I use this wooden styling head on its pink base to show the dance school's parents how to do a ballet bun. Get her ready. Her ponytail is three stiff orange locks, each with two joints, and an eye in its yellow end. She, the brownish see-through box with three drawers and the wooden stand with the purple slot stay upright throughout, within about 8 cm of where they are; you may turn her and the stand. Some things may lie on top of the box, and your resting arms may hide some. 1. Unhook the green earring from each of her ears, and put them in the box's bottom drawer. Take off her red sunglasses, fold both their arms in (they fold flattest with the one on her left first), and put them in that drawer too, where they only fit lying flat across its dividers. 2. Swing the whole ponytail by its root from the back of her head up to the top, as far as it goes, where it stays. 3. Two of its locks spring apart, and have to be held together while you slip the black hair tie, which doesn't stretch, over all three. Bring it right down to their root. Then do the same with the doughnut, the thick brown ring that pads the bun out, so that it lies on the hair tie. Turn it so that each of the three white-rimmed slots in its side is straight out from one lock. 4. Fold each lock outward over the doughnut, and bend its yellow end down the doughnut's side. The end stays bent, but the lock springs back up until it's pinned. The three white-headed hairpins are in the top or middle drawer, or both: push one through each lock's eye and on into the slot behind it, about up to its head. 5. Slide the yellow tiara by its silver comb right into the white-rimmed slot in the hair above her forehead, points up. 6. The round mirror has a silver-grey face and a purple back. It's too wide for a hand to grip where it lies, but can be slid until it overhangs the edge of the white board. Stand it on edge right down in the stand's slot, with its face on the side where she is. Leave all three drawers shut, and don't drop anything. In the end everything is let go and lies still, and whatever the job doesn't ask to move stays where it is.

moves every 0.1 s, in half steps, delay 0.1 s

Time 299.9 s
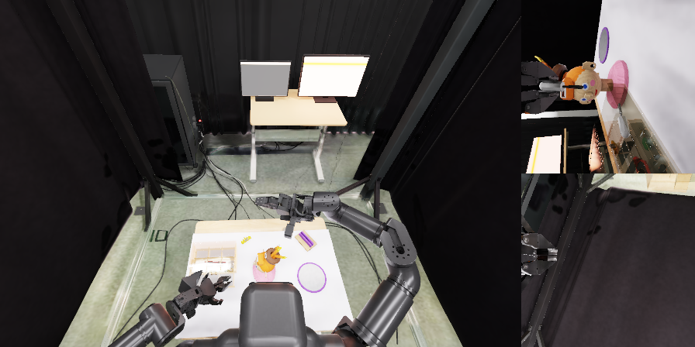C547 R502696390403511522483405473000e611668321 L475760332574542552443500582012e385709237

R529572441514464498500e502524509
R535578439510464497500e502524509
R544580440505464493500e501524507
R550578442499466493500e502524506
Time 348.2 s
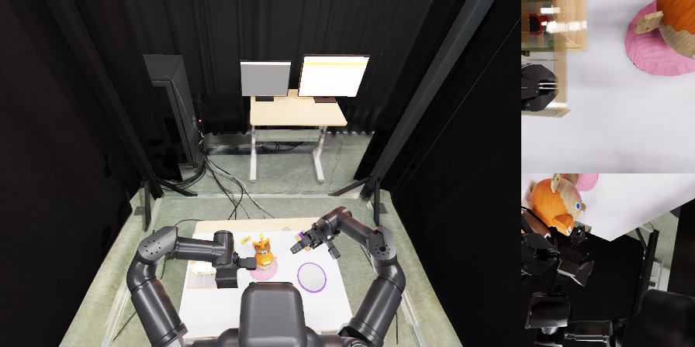C547 R543745359415521452493405471000e611689326 L471786341501600494505494400012e417678322

L500500500500500500505
hold
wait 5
L493500501
L487500500
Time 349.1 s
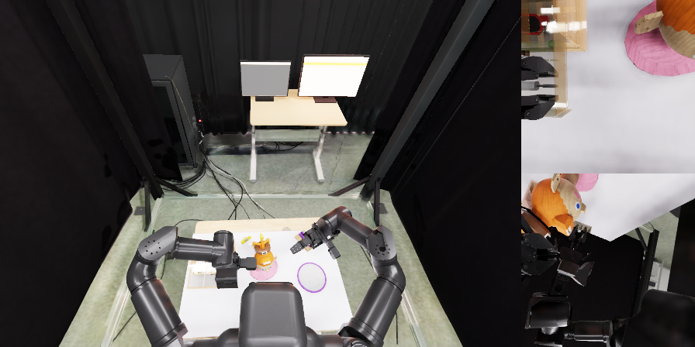C547 R543745359415521452493405471000e611689326 L471786341501600494505494400021e417678322

L486500499
L490500498
L492500499
L492500499
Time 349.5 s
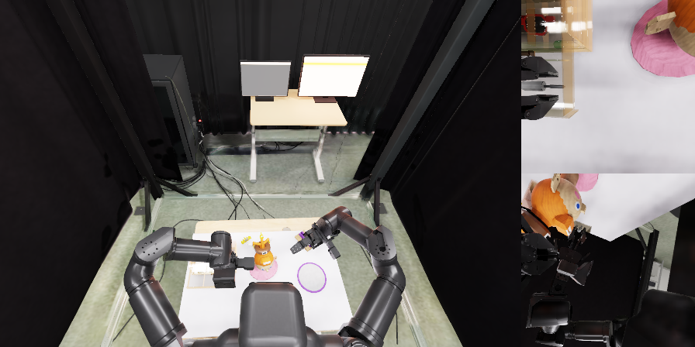C547 R543745359415521452493405471000e611689326 L469786341501600494505494400021e415677321

L490500498
L492500496
L493500498
L494500500
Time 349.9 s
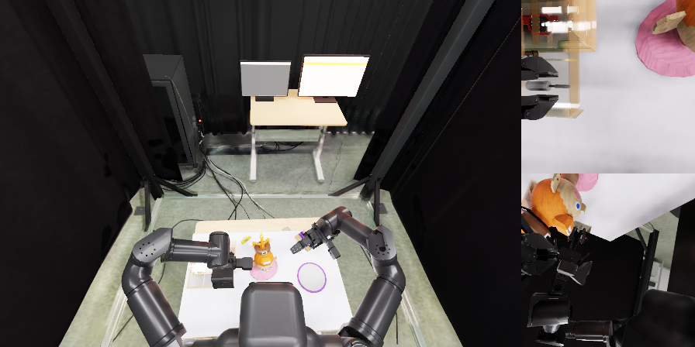C547 R543745359415521452493405471000e611689326 L467786340501600494505494400021e414677320

L494500500
L496500498
L496500498
L493500498
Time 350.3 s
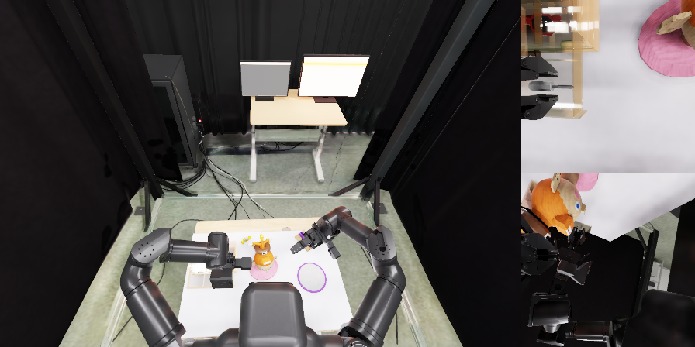C547 R543745359415521452493405471000e611689326 L466786341501600494505494400021e413677319

L493500498
L493500498
L496500498
L494500500
